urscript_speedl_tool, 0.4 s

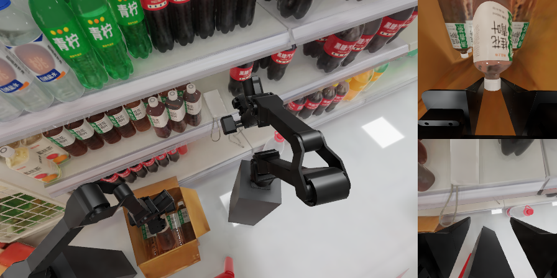R 121 652 446, -12 91 40, 95 0 30, 74. L -250 948 197, -11 95 31, -94 1 -35, 25. Camera 1083, -1 86 50, 100 1 0

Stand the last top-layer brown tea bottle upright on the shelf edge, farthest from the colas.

speedl(in_tool([0.000, 0.000, 0.000, 0.00, 0.00, 0.00]), a=5) # right
rq_move(36) # right
speedl(in_tool([-0.004, -0.007, -0.011, 0.01, -0.01, 0.02]), a=5) # left
rq_move(198) # left
